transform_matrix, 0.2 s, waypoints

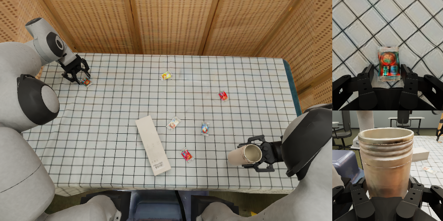R 251 -316 149, -14 94 -30, 99 15 0, 63. L 631 445 20, -19 -24 -95, -78 63 0, 48. Camera 149 -17 863, 36 1 -93, 5 -100 1
right matrix: -0.046 0.989 -0.142 0.251 0.300 0.149 0.942 -0.316 0.953 0.001 -0.303 0.149; gripper: 0.063
left matrix: -0.599 -0.778 -0.190 0.631 -0.742 0.628 -0.235 0.445 0.303 0.000 -0.953 0.020; gripper: 0.048

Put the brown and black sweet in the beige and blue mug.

right matrix: -0.047 0.989 -0.142 0.251 0.301 0.150 0.942 -0.316 0.953 0.002 -0.304 0.149; gripper: 0.023
left matrix: -0.599 -0.778 -0.190 0.627 -0.739 0.629 -0.242 0.447 0.308 -0.004 -0.952 0.021; gripper: 0.007
